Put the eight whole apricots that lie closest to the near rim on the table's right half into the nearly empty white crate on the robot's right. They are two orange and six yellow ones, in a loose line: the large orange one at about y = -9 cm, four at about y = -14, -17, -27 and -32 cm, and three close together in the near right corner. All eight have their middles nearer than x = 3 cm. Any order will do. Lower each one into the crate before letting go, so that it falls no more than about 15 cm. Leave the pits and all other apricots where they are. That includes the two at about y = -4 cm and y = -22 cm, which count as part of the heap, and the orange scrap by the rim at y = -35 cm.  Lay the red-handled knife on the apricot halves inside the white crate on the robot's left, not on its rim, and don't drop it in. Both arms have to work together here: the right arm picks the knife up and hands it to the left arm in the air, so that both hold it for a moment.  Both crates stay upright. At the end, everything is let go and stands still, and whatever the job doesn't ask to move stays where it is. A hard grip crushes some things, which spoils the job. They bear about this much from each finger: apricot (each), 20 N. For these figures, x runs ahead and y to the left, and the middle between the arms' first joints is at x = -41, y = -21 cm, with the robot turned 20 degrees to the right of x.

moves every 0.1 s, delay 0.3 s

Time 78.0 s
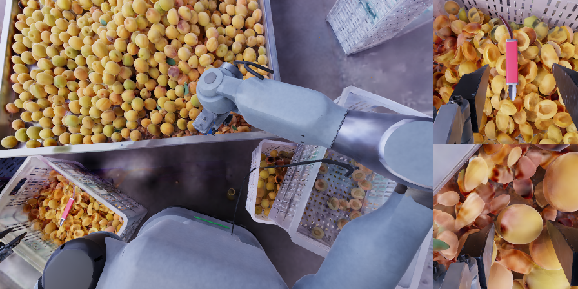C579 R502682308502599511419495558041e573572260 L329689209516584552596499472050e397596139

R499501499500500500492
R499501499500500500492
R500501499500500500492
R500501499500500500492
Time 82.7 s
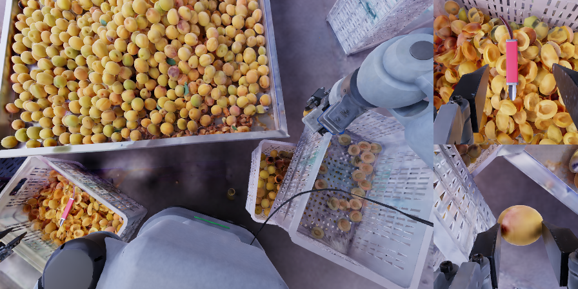C579 R571642299505599515431493572033e609552210 L329689209516584552596499472050e397596139

R536495496500504500500
R537498497500503500500e503498484
R536502497501503500500e502497485
R537505495501504500500
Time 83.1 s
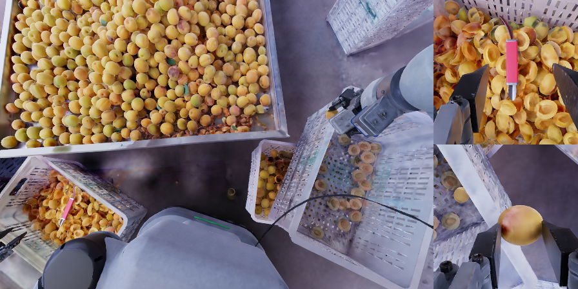C579 R586639297506599516434492575033e611551202 L329689209516584552596499472050e397596139

R535511495501503500500
R533515496501503500500
R528521496500503501500e505506495
R525526496500503501500e504506497
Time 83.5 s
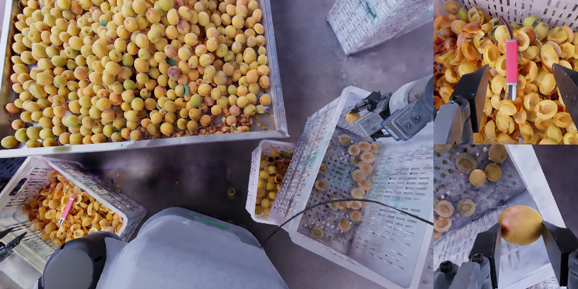C579 R600640296508598517437491577033e613553196 L329689209516584552596499472050e397596139

R523529496500504499500
R518532496500504500500
R514535495
R512537495499502501500
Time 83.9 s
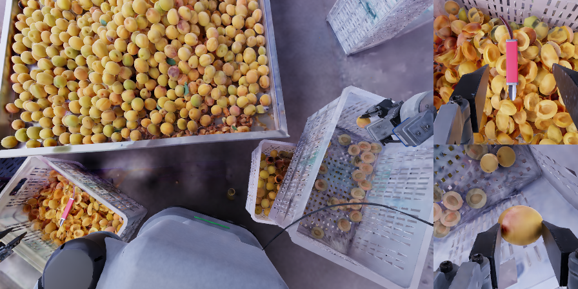C579 R611650295509598518441490580033e616557194 L329689209516584552596499472050e397596139

R509537496500503500500
R508537496500503500500
R505536495499503501500
R505532496e507516504
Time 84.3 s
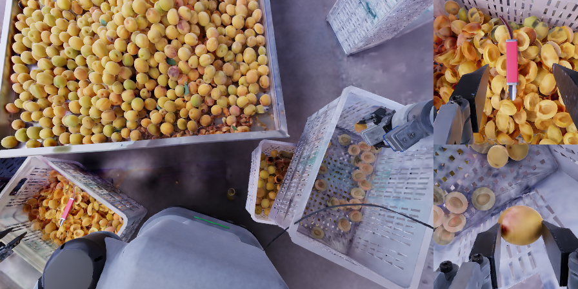C579 R617663295510598519444490582033e619562195 L329689209516584552596499472050e397596139

R505524497500502500500e506514502
R503518499
R502516498
R503515497500501500500
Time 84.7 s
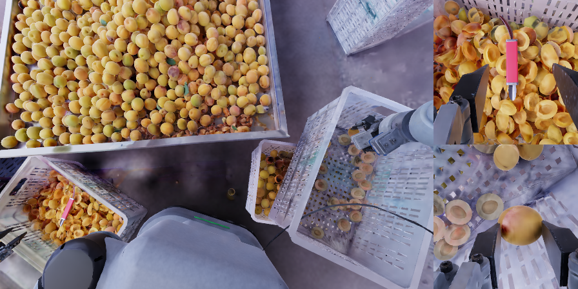C579 R620676294510598518447489584033e621567197 L329689209516584552596499472050e397596139

R503512497
R501510498
R501509498
R502508498499501500500
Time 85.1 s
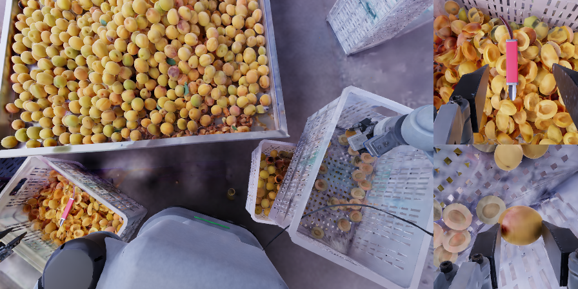C579 R621680294510598519448489585033e622569198 L329689209516584552596499472050e397596139

R502506499
R500505499500500500520
R500506499500500500520
R499507498500500500514
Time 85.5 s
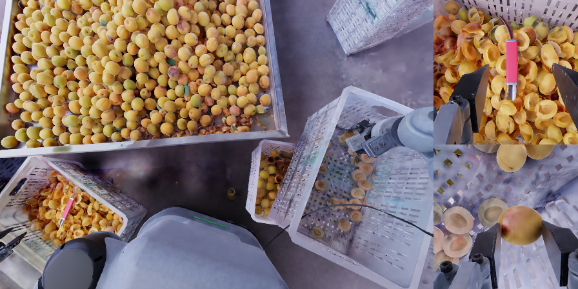C579 R621683293510598519449489585033e622570198 L329689209516584552596499472050e397596139

R499505498
R499503498
R499502498
R499502498
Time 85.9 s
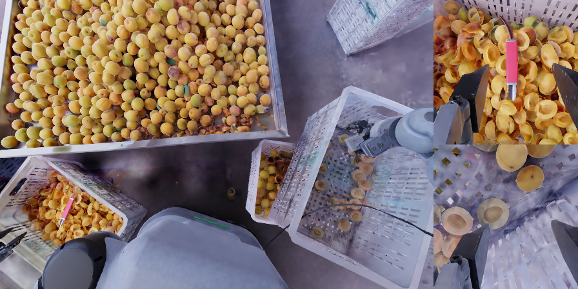C579 R621684294511598519449489585052e622570199 L329689209516584552596499472050e397596139

R499502498
R499502498
R500501498
hold
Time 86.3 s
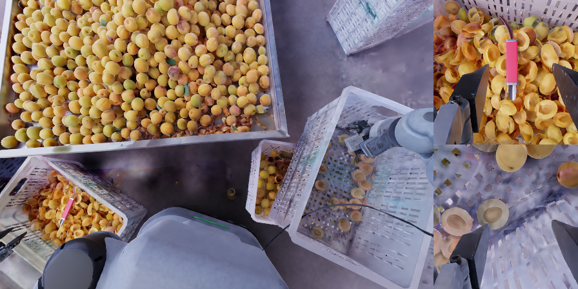C579 R621685294510598519449488585052e622570199 L329689209516584552596499472050e397596139

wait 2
R494476500500494500500
R489452501500488499500
R486439507502486498500
R485440505502485499500
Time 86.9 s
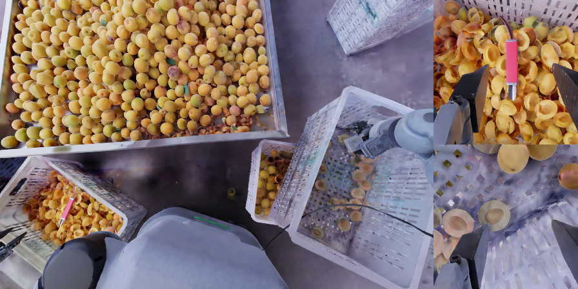C579 R620682292509598518446490583052e622569197 L329689209516584552596499472050e397596139

R483442504502485499500e498491484
R482442505502486499500e497492488
R472447506502486499500
R466450507502486498500
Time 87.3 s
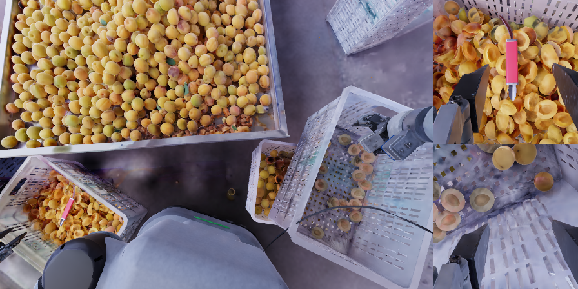C579 R615658293507598521429490570052e620563191 L329689209516584552596499472050e397596139

R463465505502487498500
R466478504502490498500
R465490502500491499500
R464493503501490499500
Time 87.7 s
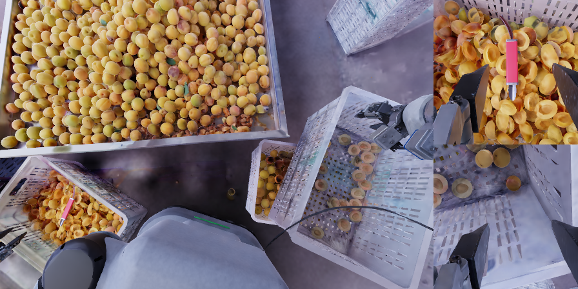C579 R602639295505597524416490554052e617558190 L329689209516584552596499472050e397596139

R463499503501490499500e498499511
R463504502500491499500e498501514
R463508502500491500500
R464509503500490499500
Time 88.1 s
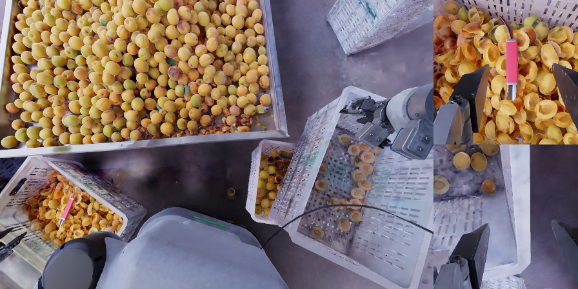C579 R588637296503597526410491543052e615555193 L329689209516584552596499472050e397596139

R464510502500491499500
R464510502500491499500
R465511501500491499500
R465511501501491499500e496503519
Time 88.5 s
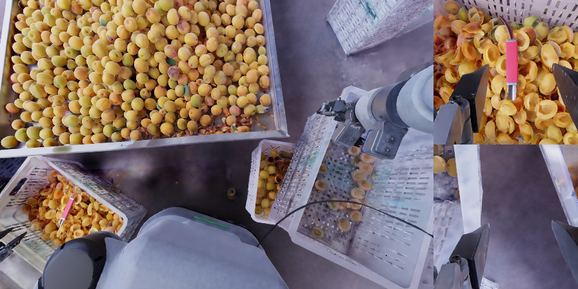C579 R573640298500597526405492531052e614554199 L329689209516584552596499472050e397596139

R465511501501491499500e496504520
R464511501500490500500
R463510502500490500500
R465510502500491499500
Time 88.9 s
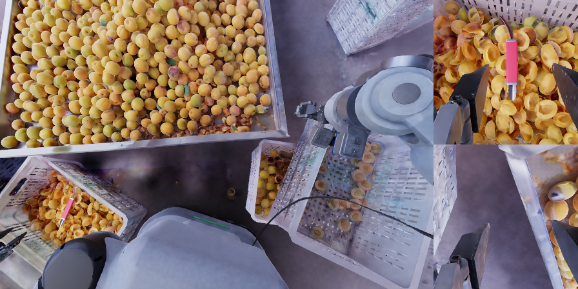C579 R559645299499596527402493519052e611553207 L329689209516584552596499472050e397596139

R465510502500491499500
R465511502500491499500
R465511502500491499500
R464511501500491500500e487504525
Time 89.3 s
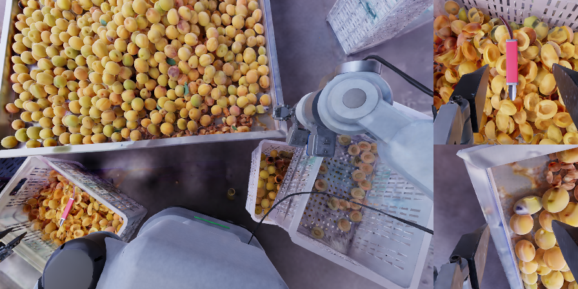C579 R545649300496596527400494505052e607553216 L329689209516584552596499472050e397596139

R465511502501491500500e487506525
R465512503501491500500
R466516502500491499500
R469517503500492499500
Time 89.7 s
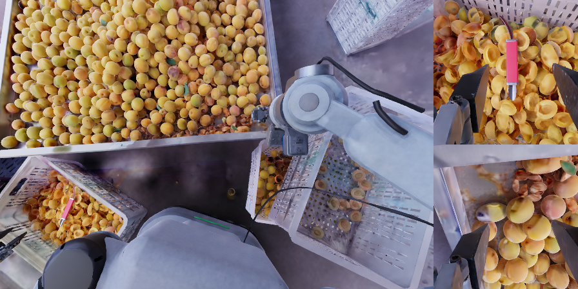C579 R531653301494596527400496492052e601553226 L329689209516584552596499472050e397596139

R481511502500495500500
R487511503500496500500
R488514504500495500500
R487515501500495500500
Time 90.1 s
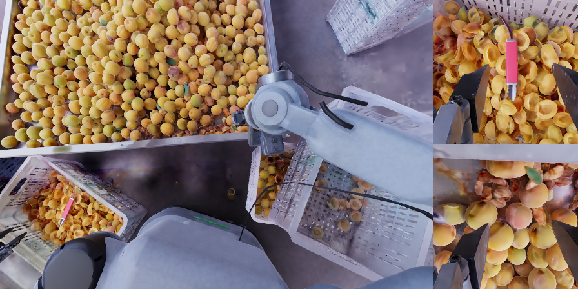C579 R520659302492596526402497481052e595555235 L329689209516584552596499472050e397596139

R490511502500497500500
R493509502500497500500
R496508502
R497508501500498500500e495498503
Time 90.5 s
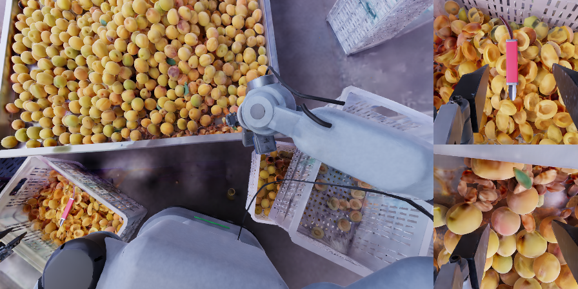C579 R516665303491596526403498475052e593558239 L329689209516584552596499472050e397596139

R498507501e494496502
R500505502
R499504502500499500500
R498505502
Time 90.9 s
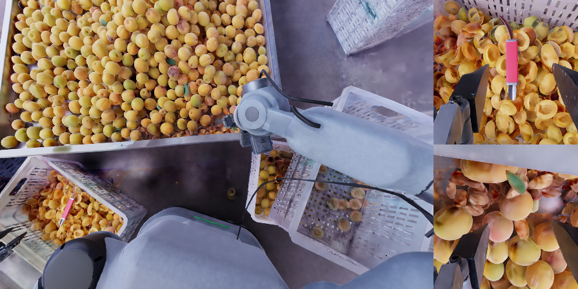C579 R515668303490596526404498472052e592559241 L329689209516584552596499472050e397596139

R499505501500499500500
R499503501
Re497496500
Re496496500
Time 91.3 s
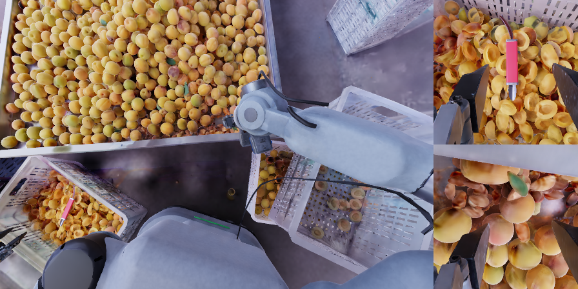C579 R515670304490596526404498470052e591559241 L329689209516584552596499472050e397596139

hold
hold
hold
R497512505501499500500
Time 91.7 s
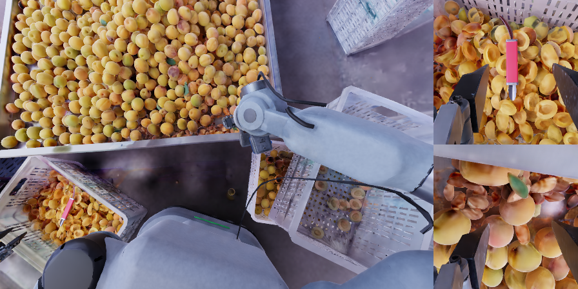C579 R515670304490596526405498470052e591559242 L329689209516584552596499472050e397596139

R495524509502499499500
R496528506
R497524505
R499519505
R499516503
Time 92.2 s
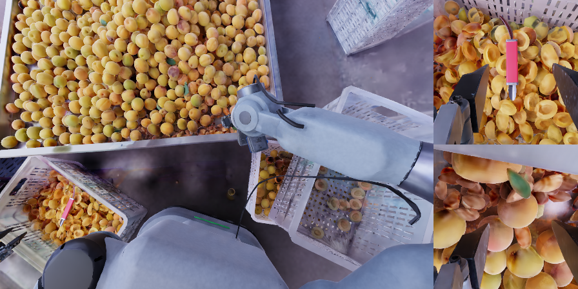C579 R513678306490596527405499469052e589562246 L329689209516584552596499472050e397596139

R499508502499500500495
R500503501500500500495
R500500501500500500492
R500501499500500500492
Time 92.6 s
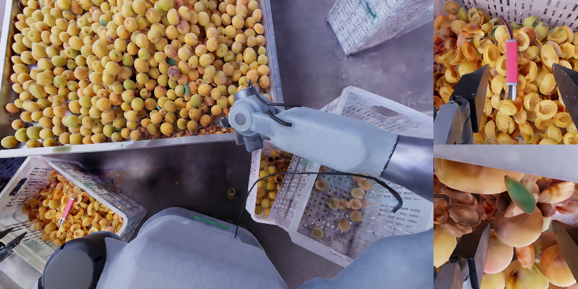C579 R513683308490596527405499469051e588565249 L329689209516584552596499472050e397596139

R500501499500500500492
R500501499500500500492
R500501499499500500492
R500501499499500500492
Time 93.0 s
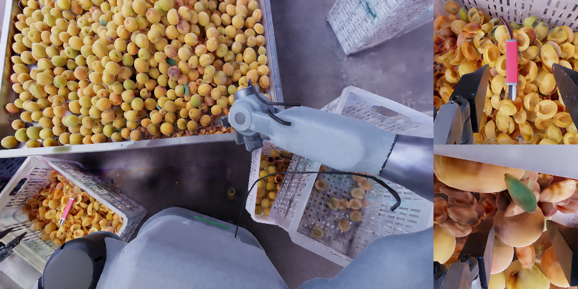C579 R513683308490596527405499469041e587566249 L329689209516584552596499472050e397596139

R500500499500500500492
R500500499500500500495
R500500499500500500495
R501499499500500500506
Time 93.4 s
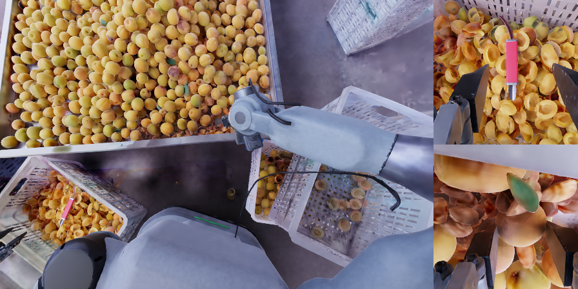C579 R513683308491596527405499470037e587566249 L329689209516584552596499472050e397596139

R502497499
R503495499
R504495499
R505494500
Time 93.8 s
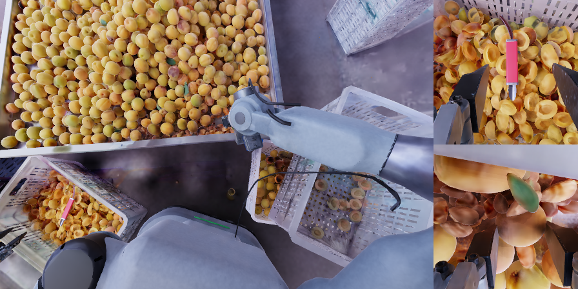C579 R513683308490596527405499470037e588565249 L329689209516584552596499472050e397596139

R505493500
R505492500
R504490501
R505478501
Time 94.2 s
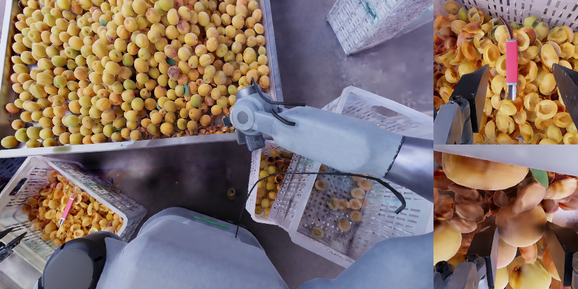C579 R514681308490596527405499469037e589564247 L329689209516584552596499472050e397596139

R506467502
R508452503
R510445502
R506463504
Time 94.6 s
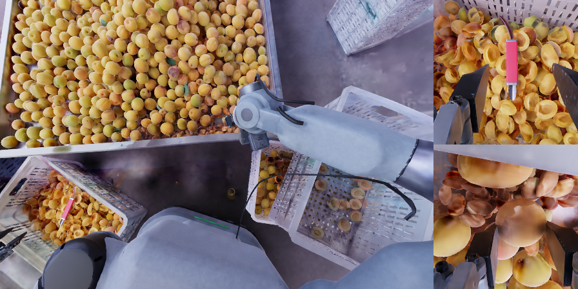C579 R516674307490596526405499469037e590560243 L329689209516584552596499472050e397596139

R502487505
R501499502
R502499502
R502499502
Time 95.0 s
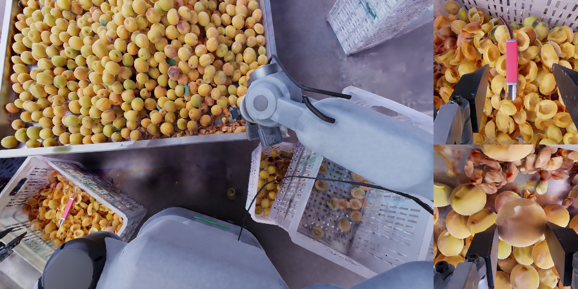C579 R518660307490596527405499469037e592554236 L329689209516584552596499472050e397596139

R501499502
R501499502
R501499502
R501499501
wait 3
R513495497499506501500
R527490493498511502500
R534488492498512502500
R532489491498512502500
R532489491498513503500
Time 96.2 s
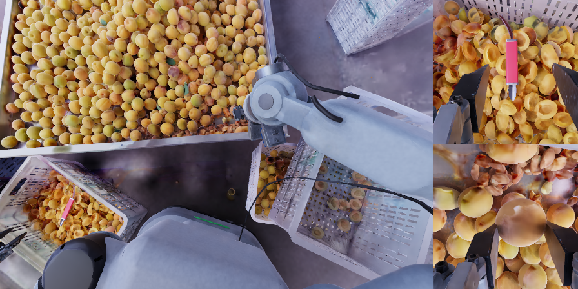C579 R524658306491596526403497478037e595553233 L329689209516584552596499472050e397596139

R532489490497512503500
R533489491497512502500
R532488491498512502500
R532488491498513502500
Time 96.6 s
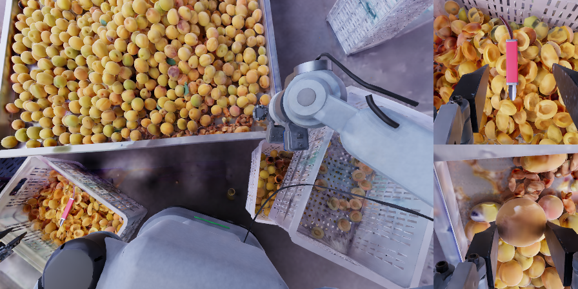C579 R537653302492597524400493496037e602551222 L329689209516584552596499472050e397596139

R532489491498513502500
R532489492498512502500
R532488492498513502500
R533488492498513502500
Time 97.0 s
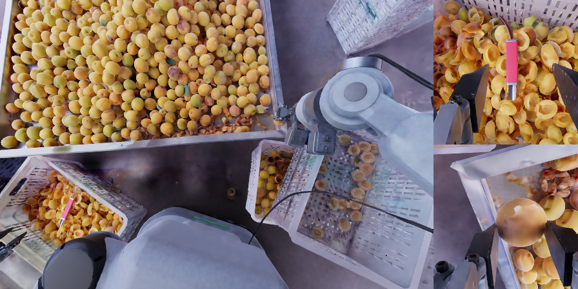C579 R551648298493597522402490515037e607551211 L329689209516584552596499472050e397596139

R533488493498513503500e515511479
R533488493498513503500e515514480
R531487493498512503500
R532488493498512502500
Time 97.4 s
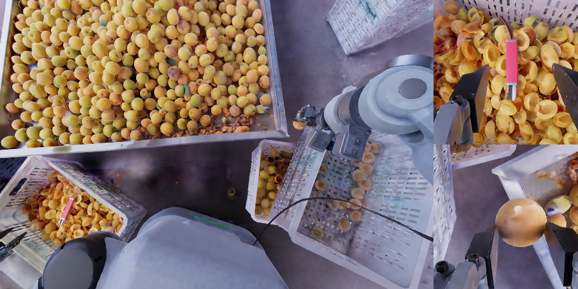C579 R564644293494598520407488534037e611552202 L329689209516584552596499472050e397596139

R534489493498513502500
R534493492498513502500
R534495493498513502500
R534500492498513503500
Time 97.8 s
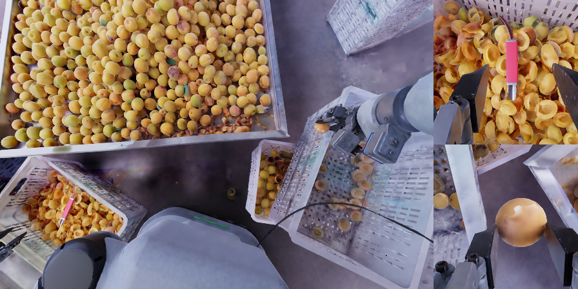C579 R578639290494598517415486551037e616556194 L329689209516584552596499472050e397596139

R534503492498513503500
R532510492498514503500
R531515493498513503500e502503490
R528521493497513502500e501501494
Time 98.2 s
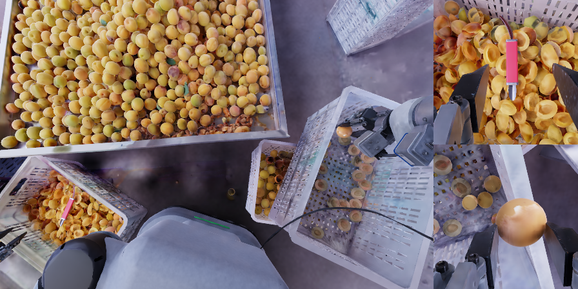C579 R592639286494599515426485566037e618559188 L329689209516584552596499472050e397596139

R525524493497513502500
R519529494498513503500
R516533495497513503500
R512534496497512503500e500501505
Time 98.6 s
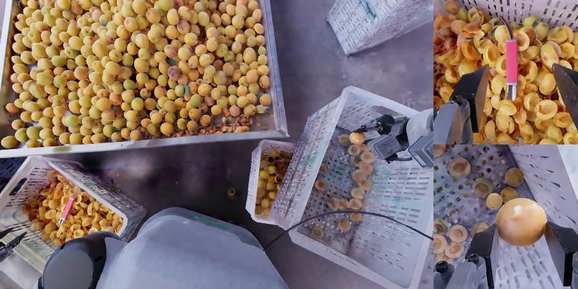C579 R603647283493599513441485579037e620562184 L329689209516584552596499472050e397596139

R511534497497513502500e500501506
R510535495497513502500
R508535496497512502500
R508535496497512502500
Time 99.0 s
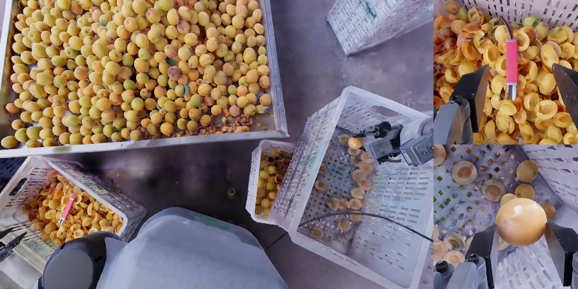C579 R609660281492599511458486590037e621565185 L329689209516584552596499472050e397596139

R506530498497511502500
R505522498498508502500
R505517498499506501500
R503515499499505501500
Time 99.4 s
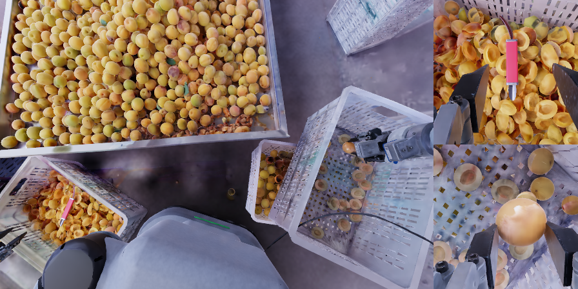C579 R612674280490599510475488596037e622568188 L329689209516584552596499472050e397596139

R502512499499504501500
R502510499499503501500
R502509500499503501500
R502508500499503501500
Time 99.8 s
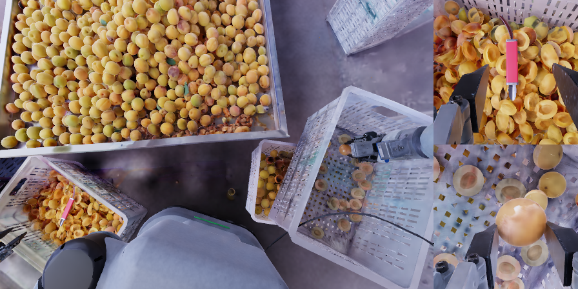C579 R614680280490599509482489598037e623569190 L329689209516584552596499472050e397596139

R502506500
R501506500500502500500
R501504500
R500504499500501500517
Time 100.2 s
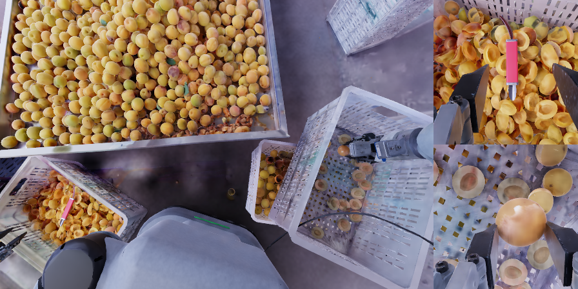C579 R614683279488599508486490598037e623570191 L329689209516584552596499472050e397596139

R499506500500500500517
R499506499500500500512
R499504499
R498501500
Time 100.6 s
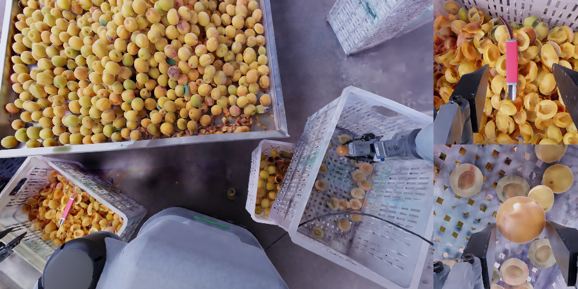C579 R615684280489599509488490599050e623571191 L329689209516584552596499472050e397596139

R498501499
hold
hold
hold
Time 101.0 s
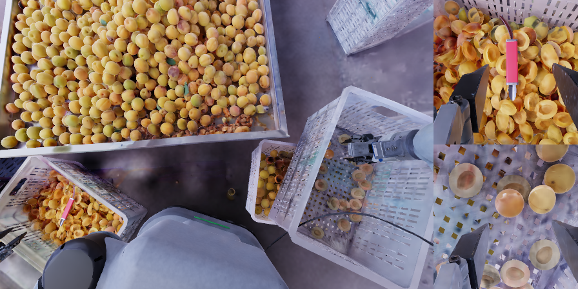C579 R615685280489599509488490599053e624571191 L329689209516584552596499472050e397596139

R494477501502492499500
R488453502504485499500
R484440506506483498500
R484441505506482498500
R483441504505482498500
